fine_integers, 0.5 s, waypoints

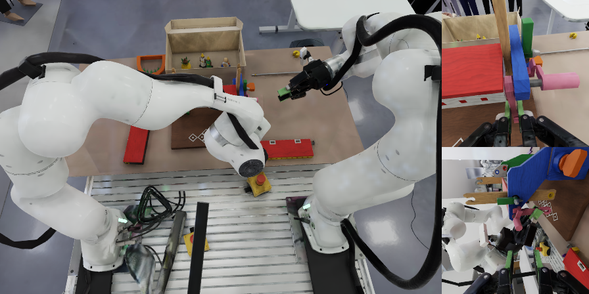R 349 -263 190, -29 93 -24, 11 -21 -97, 35. L 344 -113 110, 86 -1 -52, -1 -100 1, 9. Camera -193 -21 939, 43 -2 -90, -7 -100 -1
34899,-26345,18997,-17858,-3061,1841,3522,34386,-11268,11034,27302,-50,15379,936

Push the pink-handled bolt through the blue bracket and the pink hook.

34494,-20661,17820,-15633,2728,2538,3418,34384,-11269,11034,27315,-48,15370,0
